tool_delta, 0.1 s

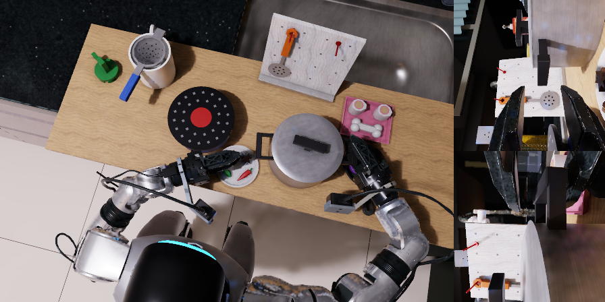R 252 763 211, -43 9 90, 4 100 -8, 36. L 17 762 181, 96 -1 28, 1 100 0, 34. Camera 848, 0 97 25, 100 0 0

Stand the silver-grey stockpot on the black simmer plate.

R500500500500500500501 L504504501498501500501
